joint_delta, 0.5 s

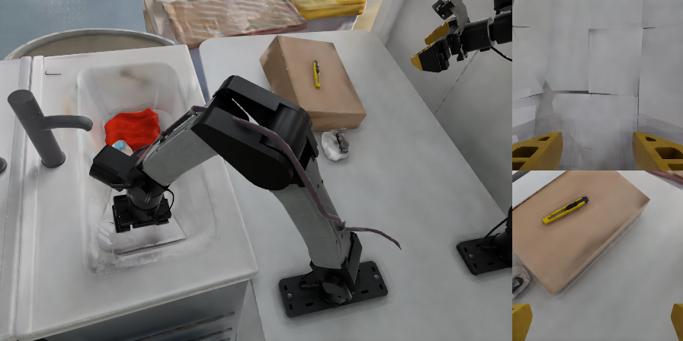R joints -3 92 77 -38 -32 -33, 417 -125 214, 55 51 -66, 67 -74 -2, 94. L joints 55 123 69 -19 0 47, 239 547 -51, 15 25 -96, 16 -96 -22, 47. Camera -169 448 670, 56 -21 -80, -23 -97 9

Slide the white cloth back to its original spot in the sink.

R500500500500500500501 L485395532356471482501
